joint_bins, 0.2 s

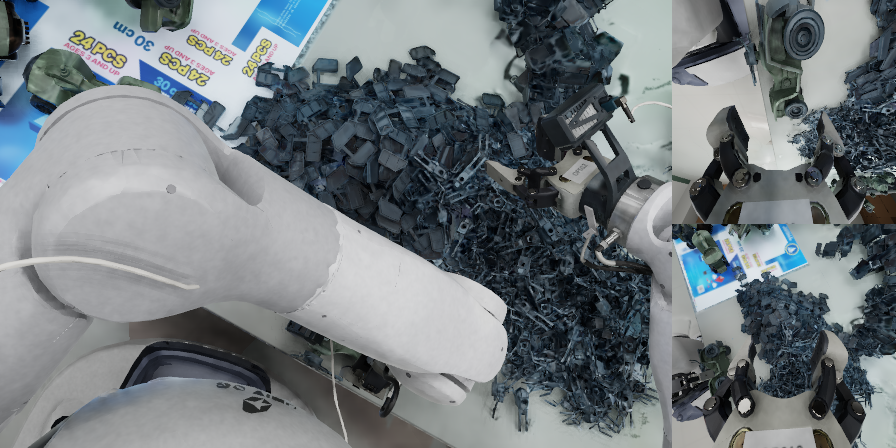R joints -29 -26 49 -102 1 -22 68, 491 -205 266, 44 65 -62, 82 -57 -1, 78. L joints -35 -109 24 -91 148 9 54, 236 -144 124, 1 0 -100, 98 -18 1, 97. Camera 143 55 882, 29 -13 -95, 29 -93 22

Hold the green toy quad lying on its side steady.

129 128 127 128 128 128 128 160 128 128 128 128 128 128 128 198
